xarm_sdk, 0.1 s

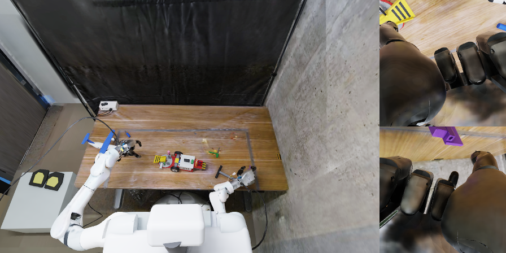R 407 -457 92, 68 -33 -65, 17 94 -30, 32, tips -29 -140 239, -27 -181 240, -7 -144 142, 13 -146 138, 32 -150 128. L 491 275 171, -5 -34 -94, 98 14 -10, 74, tips -42 128 234, -43 215 235, -12 152 144, 5 158 133, 24 162 123. Camera -106 -29 1373, 55 -2 -83, -2 -100 2
right.set_servo_cartesian([406.7, -457.2, 92.0, -155.3, 44.2, -172.3])
right.set_gripper_position(288)
right.move_thumb(-28.9, -139.8, 239.2)
right.move_index(-26.8, -181.3, 240.3)
right.move_middle(-7.5, -144.1, 141.8)
right.move_ring(12.5, -146.0, 137.6)
right.move_little(32.2, -149.7, 128.1)
left.set_servo_cartesian([490.8, 275.0, 171.2, -173.9, 19.1, 100.2])
left.set_gripper_position(661)
left.move_thumb(-42.1, 127.6, 234.0)
left.move_index(-43.2, 214.6, 234.6)
left.move_middle(-12.3, 152.4, 143.9)
left.move_ring(5.3, 158.4, 133.0)
left.move_little(24.1, 162.5, 123.1)

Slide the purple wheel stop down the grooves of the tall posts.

right.set_servo_cartesian([401.8, -454.3, 79.9, -155.5, 43.2, -173.5])
right.set_gripper_position(315)
right.move_thumb(-28.6, -140.6, 239.0)
right.move_index(-26.8, -181.2, 240.3)
right.move_little(32.1, -149.7, 128.0)
left.set_servo_cartesian([491.0, 275.2, 171.4, -174.0, 19.1, 100.2])
left.set_gripper_position(678)
left.move_thumb(-42.0, 128.0, 234.1)
left.move_middle(-12.2, 152.3, 144.0)
